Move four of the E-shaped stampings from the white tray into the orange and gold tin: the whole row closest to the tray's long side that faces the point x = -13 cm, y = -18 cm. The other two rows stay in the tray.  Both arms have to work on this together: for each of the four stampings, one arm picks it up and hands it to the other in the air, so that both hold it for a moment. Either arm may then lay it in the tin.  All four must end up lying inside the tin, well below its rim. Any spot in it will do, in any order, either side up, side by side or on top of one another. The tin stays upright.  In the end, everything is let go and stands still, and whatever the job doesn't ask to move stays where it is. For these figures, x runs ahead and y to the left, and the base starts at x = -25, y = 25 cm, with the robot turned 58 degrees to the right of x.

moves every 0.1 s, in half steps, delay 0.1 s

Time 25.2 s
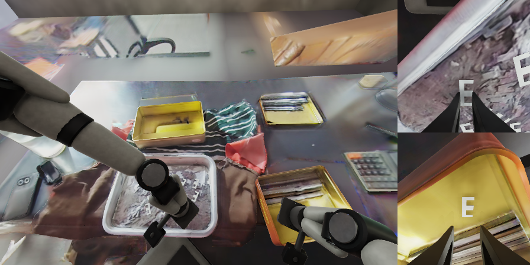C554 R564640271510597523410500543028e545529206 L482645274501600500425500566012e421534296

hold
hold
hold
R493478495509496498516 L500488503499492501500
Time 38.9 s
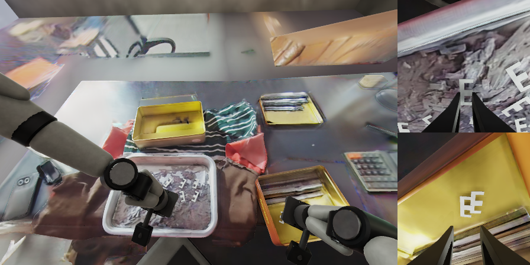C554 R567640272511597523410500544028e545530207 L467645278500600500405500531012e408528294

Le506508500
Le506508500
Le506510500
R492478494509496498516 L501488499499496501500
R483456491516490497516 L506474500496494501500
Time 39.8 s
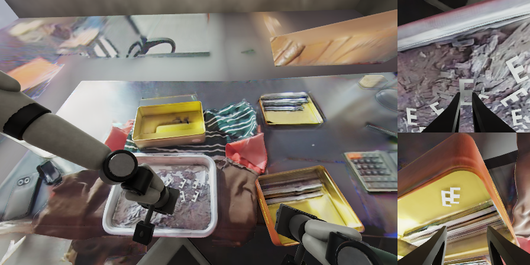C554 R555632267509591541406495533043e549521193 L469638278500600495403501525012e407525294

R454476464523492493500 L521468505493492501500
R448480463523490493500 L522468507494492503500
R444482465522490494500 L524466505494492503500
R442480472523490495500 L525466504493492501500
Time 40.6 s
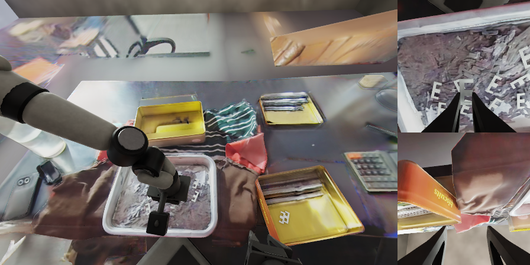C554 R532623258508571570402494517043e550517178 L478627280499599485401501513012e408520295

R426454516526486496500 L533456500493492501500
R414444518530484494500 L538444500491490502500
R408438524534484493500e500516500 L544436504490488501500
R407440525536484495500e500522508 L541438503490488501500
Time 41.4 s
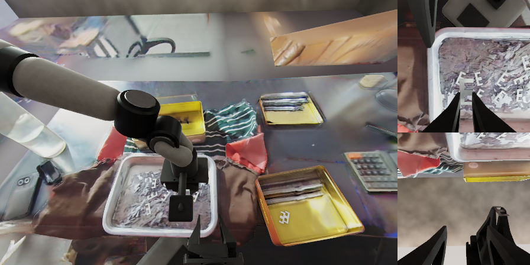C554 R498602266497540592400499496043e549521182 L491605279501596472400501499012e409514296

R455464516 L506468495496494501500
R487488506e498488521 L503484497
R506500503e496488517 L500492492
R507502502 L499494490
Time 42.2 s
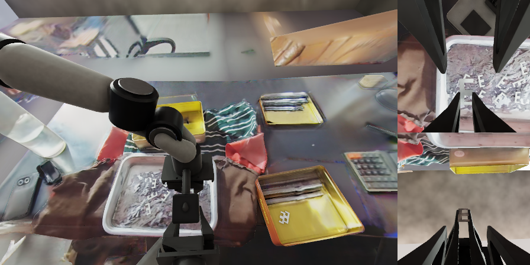C554 R492597268495538592400499495043e549519188 L492600277502596471400501496012e409512295

hold
hold
hold
hold
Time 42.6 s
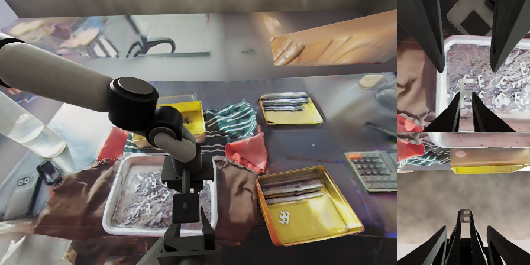C554 R492597268496538592400499496043e549519188 L492600277502596471400501496012e409512295

L499496490
L499494484
L498492483
L499494490
L500496494
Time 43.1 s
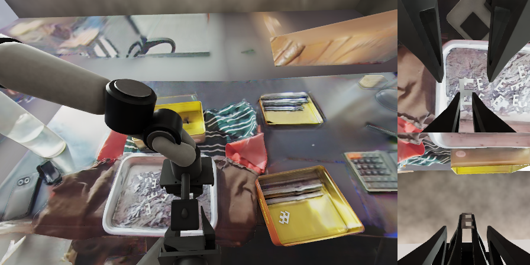C554 R492597268496538592400499496043e549519188 L492599274502596470400500496012e409511295

L500496494
L500496492
L501496489
Re497494511 L502496490
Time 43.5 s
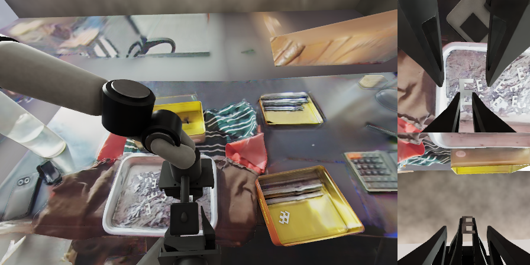C554 R492597268496538592400499496043e549519188 L492598273502596471400500496012e409511295

Re498494513 L502498493
R497498503501498499465
R497498503501500499465
R497500500500500500478
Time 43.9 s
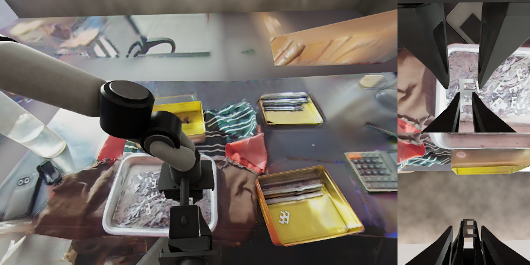C554 R492597268496538592400499495012e549518189 L492598272502596471400501496012e409511295

hold
hold
hold
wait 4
L499496501500500500517
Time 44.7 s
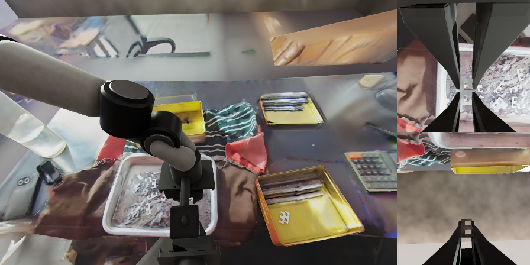C554 R492597268496538592400499496012e548518189 L492598272502596471400501496012e409511295

L500492506500500500517
R502496485 L501478513500500500511
R502490469 L502464526
R523488466 L493468534504496499500
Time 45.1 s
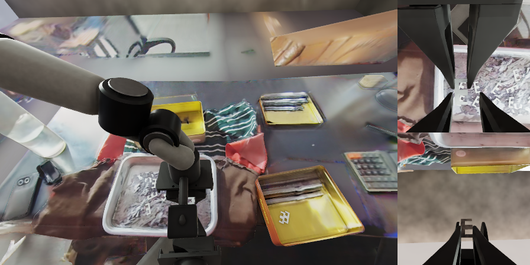C554 R493597266496538592400500495012e548516187 L491595273500595470400499496029e407509294

R540484472 L479482530507494499500
R561492487494502500490 L465504518507494499500
R571502495489506502490 L460518509507494499500
R574504501487506504504 L460524509507494499500
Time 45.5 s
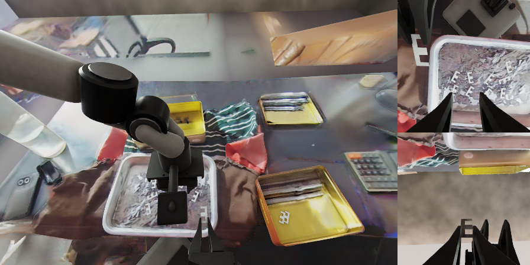C554 R503595263497542591400498498012e548510181 L484595276500596473400498492029e403505292

R550504501492504500500 L477514510506496497500
R551506502489506499500e499492463 L478516509506494497500
R558512504481508503490e499492460 L473522506509494498500
R573514504477512507490 L462532505507492499500
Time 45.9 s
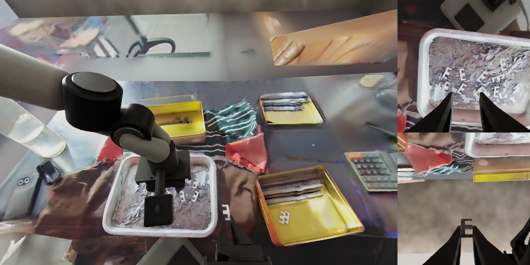C554 R514596265501547588400499501012e548506177 L479598277501597477401499490029e400504290

R540514496484506506504 L477520507504494499500e495488491
R545510505487506504500 L478522509507494499500e498488491
R558518507481508503500e501502486 L480524513509496498500
R573520509479510503490e503502489 L474530513510494496500
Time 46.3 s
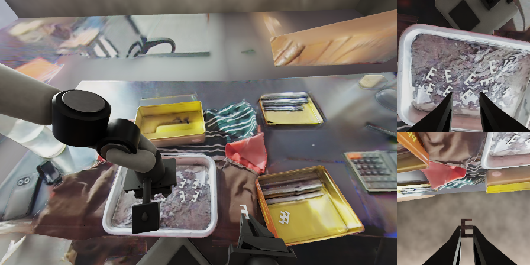C554 R524598266503558581400495507012e547504174 L472604276500598479401497486029e397503288

R545518499486508505490 L480520508507496499500
R539530492481506506504 L478524509506494500500
R548530502480508508500 L477530507507494499500
R567528512480510505500 L469540501507494499500
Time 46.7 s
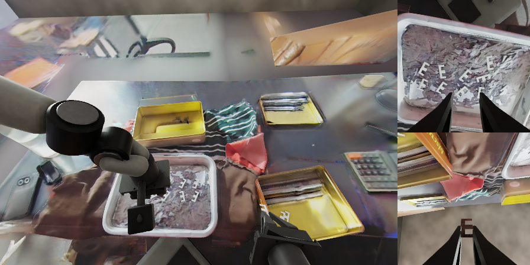C554 R539602267509569572401495517012e548504174 L467610277501599484401498483029e396503287

R532522506486504505490 L480526505504496499500
R530530503484506506490 L483526508507494499500
R541538506480508508504 L478534512509494498500
R559542511478510506500 L470542503507494499500
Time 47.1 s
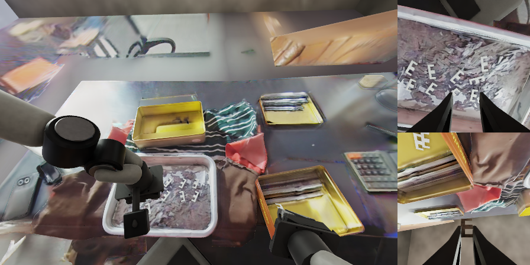C554 R550607269511577562403496523012e548506179 L462616277501599487402499480029e395505287

R529528506487504506500 L480528508506494500500e508504503
R521538502485504508490 L484530506506494500500e511506506
R531550504480508508490 L490534509509496498500
R546556509477510507504 L488540508510496496500
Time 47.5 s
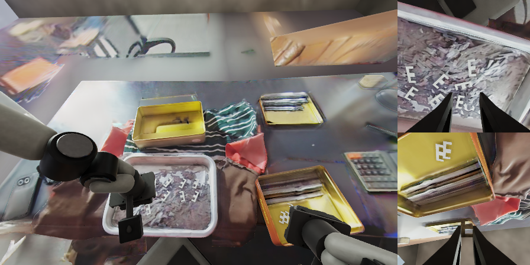C554 R559614270513584552404497529012e549509185 L457622278501600491403499475029e396507287

R519538507485504508500 L484532501
R511548503485504508500 L490534501504496499500
R515562502481508509490 L493540507507494499500
R522568504480510508490 L488546505508496500500
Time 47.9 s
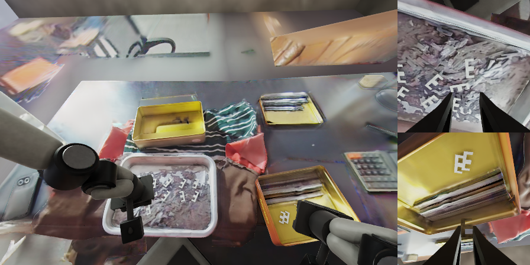C554 R567623272514590541406498535012e549516193 L454630278500600494404499472029e398511289

R504550504485504508504 L492534500
R491546502488504508500 L500528500504498496500
R494544500488504508500 L503526506506496497500
R494544497488504505490 L501526504
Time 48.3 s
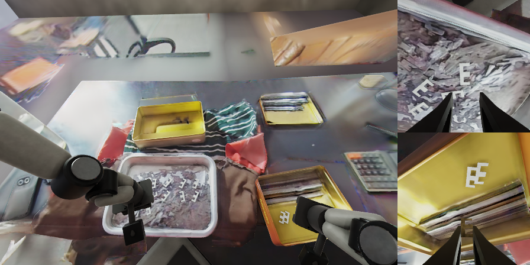C554 R570631273513594532408499540012e548523201 L451636277499600496405498469029e399516290

R492538497491502505490 L505520506504498499500
R489532499491502505504 L508514509504498496500
R492526497493502504500 L509512510504500496500
R492522497496500504500 L509510510504500496500
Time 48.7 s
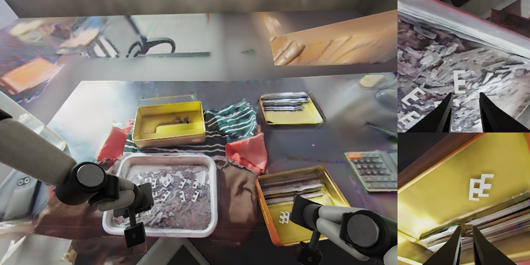C554 R570636273512595527409500542012e546527205 L450640277498600497405497469029e401519291

R492520497496500504490 L511508512504500496500
R493518495496502504490 L511506512504498496500
R492516497496500504504 L511506512506498497500
R492518497 L509506510504500496500
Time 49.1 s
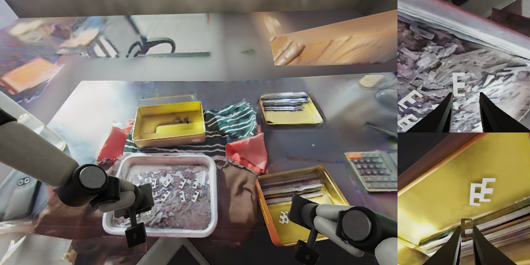C554 R571638273512596525410500543012e545529207 L450641277498600498405498467029e401520291

R493516495496500504500 L511506509
R490512495497500503490 L508504512
R489508497 L511500509
R490508495500500503504 L512498511
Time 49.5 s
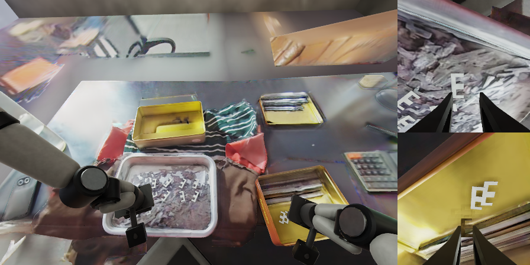C554 R571640273512596523410501543012e544530208 L450642277498600498406498467029e401521291

R492506497 L512500511
R490508495 L514500509
R490506498499500501490 L508500506
R494502500 L504500502
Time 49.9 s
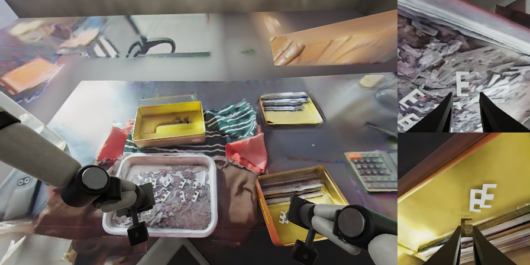C554 R570640273511597523410500543012e544530208 L451642278500600499405499468029e402521292

R499500499499500501504
hold
hold
R500500500500500500490
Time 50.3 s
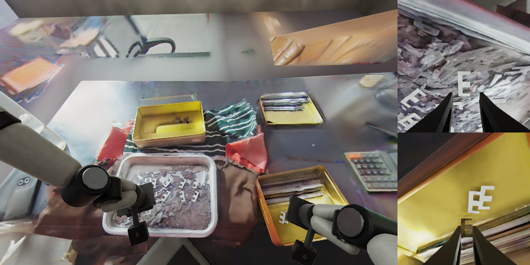C554 R570640273511597523410500543012e544531208 L451642278500600500405500468029e402522292

R500500500500500500517 L503504500
R500500500500500500518 L503508500503500500500
R500500500500500500515 L503510500
L501510499
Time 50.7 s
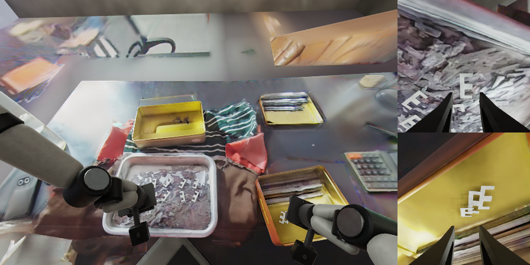C554 R570640273511597523410500543028e544531208 L452643278501600500405501468029e402523292

L499510501
L500508503
L498506504
L498506504
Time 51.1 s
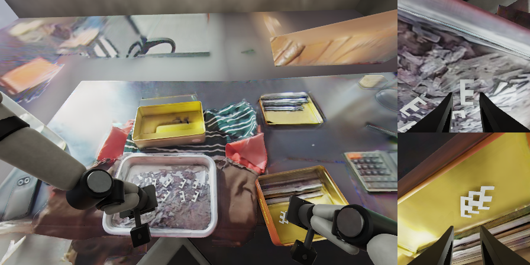C554 R570640273511597523410500543028e544531208 L452645278500600500405500468029e403524292

L498504504500498500495
L499502501500498500495
L499500501501498501495
L499498501501498501495
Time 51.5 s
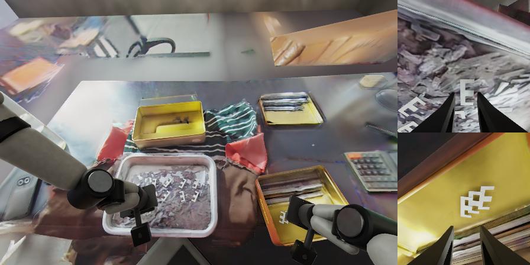C554 R570640273511597523410500543028e544531208 L452645278500600500405500468024e403524292

L497498500500500500495
L497500500500500500495
L497500500501500501495
L497500500500500500495
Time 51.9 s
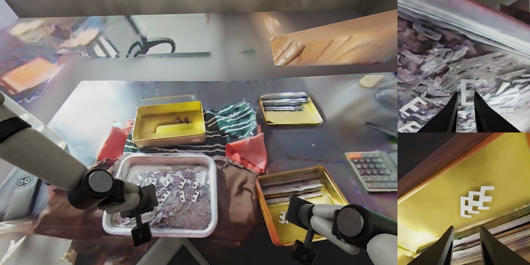C554 R570640273511597523410500543028e544531208 L452645278501600501405501468014e403525292

L497500500500500500495
L497500500500500500495
L499498499500500500495
L499500499500500500495
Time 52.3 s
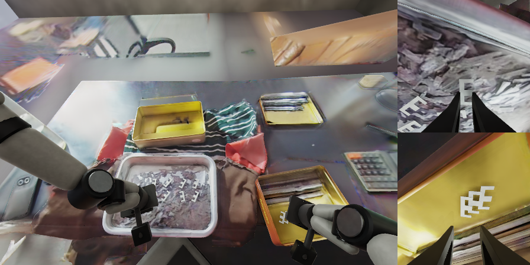C554 R570640273511597523410500543028e544531208 L452645278501600501405501468012e403525292

L499500499500500500508
hold
hold
hold
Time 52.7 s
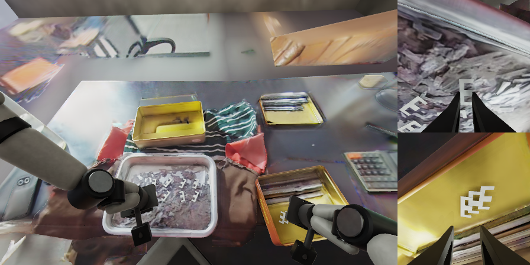C554 R570640273511597523410500543028e545530207 L452645278501600501405501468012e403524292

R493478495509496498516 L504484499497502500500
R485454489519492497516 L508470500494504500500
R472450475522490494509 L518466502493506501500
R473456465522492491500 L525468510494506500500
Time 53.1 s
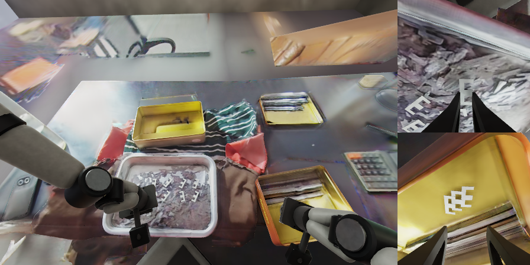C554 R564635272510594534407497537043e547526200 L453642277501600498404500471012e402522292

R455466460522490494500 L531470504493504498500
R474478475513494496500 L522480507
R476482476514496495500 L525482507497502500500
R464480476520492492500 L530478503493504501500
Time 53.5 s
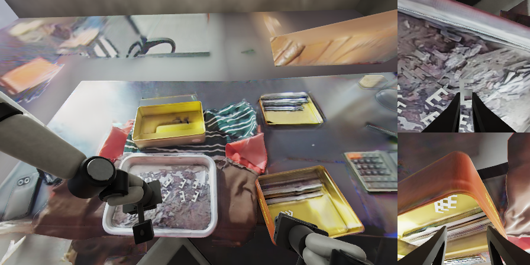C554 R557631266511588545406495533043e550520189 L457638278501600495404500473012e403519292

R437486460520488495500 L541472506493506498500
R467494470512494495500 L532480506496504498500
R467490481514496495500 L528482501494504500500
R453484484522492494500 L534480499493506501500
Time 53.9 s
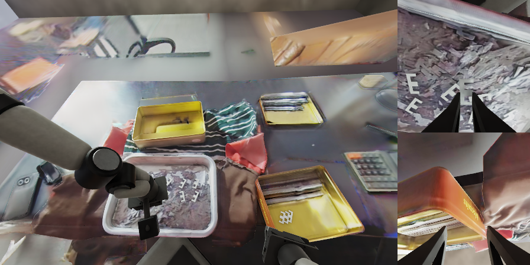C554 R548629260510583555404494526043e550518182 L462634279501600491403499476012e404518293

R428488471521488497500 L544474506493506498500
R460496477511494498500 L531482504
R449472500519492497500 L532470506494504500500
R425448519530486494500 L545452505492508500500
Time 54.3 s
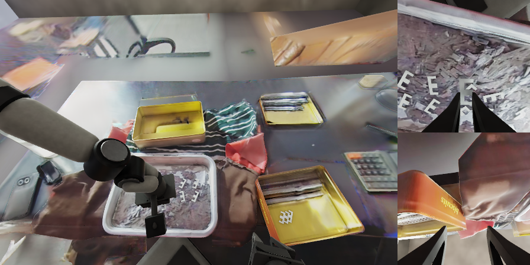C554 R537626258509573567402494519043e550518178 L468630278501599486402498480012e406516293

R397438521533482494500 L567434512492510497500
R407436525534484493500 L566432507492510497500
R408434527534484493500 L561436499490510498500
R405436527534484493500 L558436499490510498500
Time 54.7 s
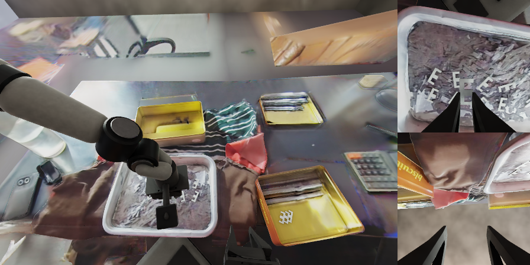C554 R518613262503555584400497506043e550519178 L480618280502598480401499486012e408513294

R400436526533484494500 L555436498490510498500
R398438525530484497500 L551436497490510498500
R407442522516490499500 L537440496490510498500
R417446522506496500500 L527442494490508498500
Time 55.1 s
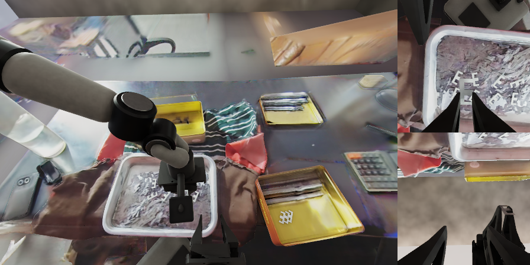C554 R499602266496540592400499497043e549521182 L490606279502596473400500493012e411510295

R453462516 L513462494494504500500
R484486506 L506482495
R501498501 L502490490
R504498502e496486514 L501492489
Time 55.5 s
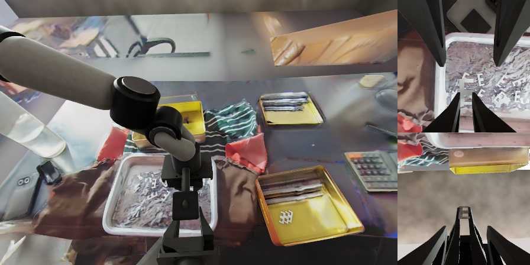C554 R491597268495538592400498495043e549520186 L492601277502596471400501496012e411509295

R504498502e496486514 L500494492
R506498503 L499496496
R504500502
hold
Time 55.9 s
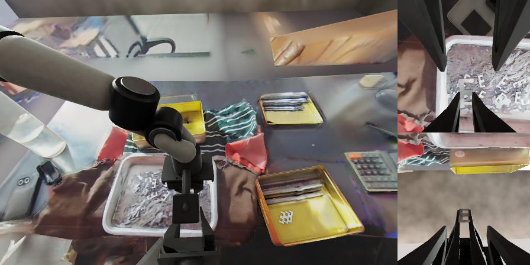C554 R492597268495538592400499495043e549519187 L492601277502596471400501496012e411508295

L497498497
hold
hold
hold
